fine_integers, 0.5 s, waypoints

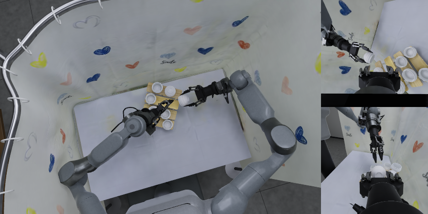R 497 -243 267, 1 86 -50, 99 8 15, 61. L 493 -163 272, 29 -68 -68, -31 60 -73, 70. Camera 245 -47 1587, 19 -5 -98, -27 -96 0
49668,-24308,26650,-14740,-17390,-10101,6065,49283,-16310,27163,-6132,26844,-11887,6996

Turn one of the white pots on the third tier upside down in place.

48557,-22044,24376,-12646,-23772,-6484,5002,47728,-12581,22092,-1001,27215,-7256,6804
